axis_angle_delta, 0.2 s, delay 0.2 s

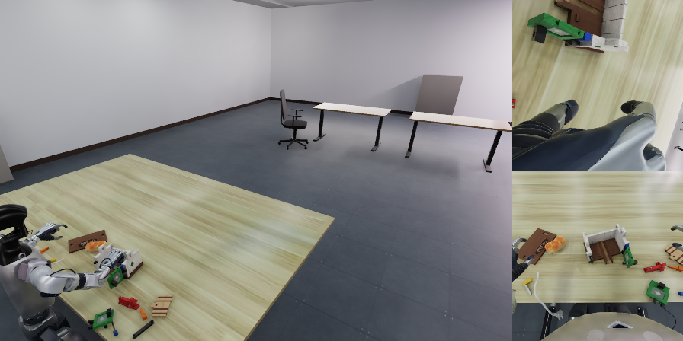R 275 -214 229, 57 36 -74, 65 34 68, 40, tips -2 70 136, 0 124 134, -11 81 87, -26 81 86, -39 85 77. L 240 250 214, 76 -24 -60, 64 16 75, 43, tips 0 70 136, -1 127 135, 12 82 88, 27 82 88, 40 85 79. Camera -206 -1270 1109, 76 50 -41, 55 -84 0

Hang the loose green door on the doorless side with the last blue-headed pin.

right position: -1.9 -2.3 -0.9; rotation: 0.58 0.01 -0.81 18.8; gripper: 4.5; thumb: 0.0 0.1 0.0; index: 0.0 -0.1 0.0; middle: 0.0 0.0 0.0; ring: 0.0 0.0 0.0
left rotation: -0.18 0.97 -0.15 0.1; gripper: 4.6; thumb: 0.0 0.1 0.0; index: 0.0 -0.1 0.0; ring: 0.0 0.0 0.0; little: 0.0 0.0 0.0
